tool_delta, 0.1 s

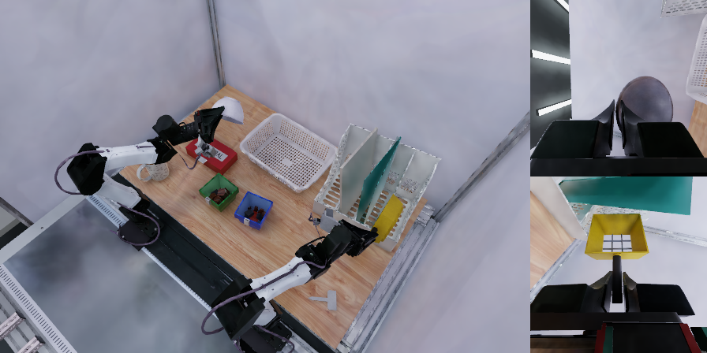R 325 995 432, 74 33 59, 21 -94 27, 17. L -148 863 832, 95 -25 19, 23 96 15, 6. Camera 1235, 0 84 55, 100 0 0

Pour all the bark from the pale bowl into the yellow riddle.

R495500498501498499483 L500500500500500500494
